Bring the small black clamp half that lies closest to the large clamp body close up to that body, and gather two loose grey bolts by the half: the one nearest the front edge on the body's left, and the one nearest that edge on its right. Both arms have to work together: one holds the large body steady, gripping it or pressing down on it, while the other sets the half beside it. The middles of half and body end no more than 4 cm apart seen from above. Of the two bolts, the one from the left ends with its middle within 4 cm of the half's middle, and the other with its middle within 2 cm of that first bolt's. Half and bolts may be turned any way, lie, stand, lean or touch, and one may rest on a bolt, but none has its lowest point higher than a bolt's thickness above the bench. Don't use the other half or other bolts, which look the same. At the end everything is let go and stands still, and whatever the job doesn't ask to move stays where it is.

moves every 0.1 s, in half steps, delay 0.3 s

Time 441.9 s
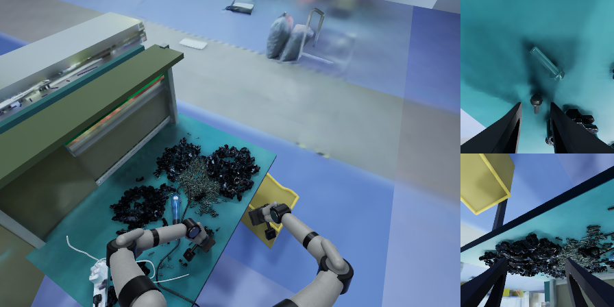C549 R540769386478587544409498458058e582687298 L484803363517597519427500568029e422704315

L497504497500500500471
L493506490500500500471
L493504492498500501486
L492504494
L494504495
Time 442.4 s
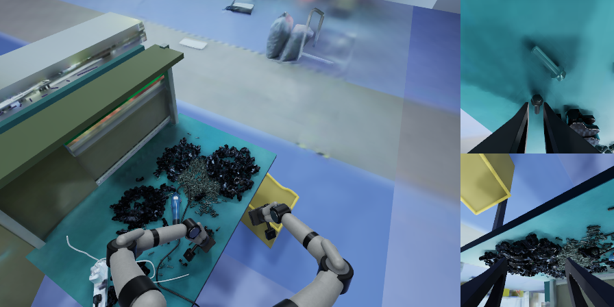C549 R540769386478587544409498458058e582687298 L484803363518597519427500568010e422704315

L496504495
L496486495
L497468497
L512464513500490500496
L523466533503480501496
L521478525501486502496
